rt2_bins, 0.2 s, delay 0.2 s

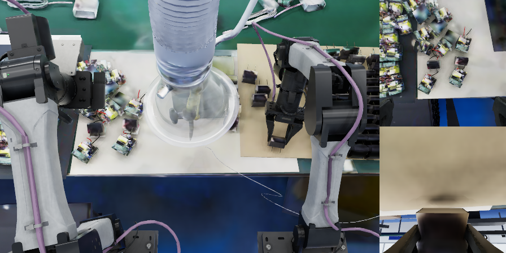R 276 -190 37, -63 12 -77, -20 -98 0, 40. L 268 274 293, 45 0 -89, -1 -100 0, 90. Camera -86 44 909, 41 0 -91, 1 -100 0

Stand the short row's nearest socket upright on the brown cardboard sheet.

0 127 128 127 128 128 128 170 128 128 128 128 128 128 0
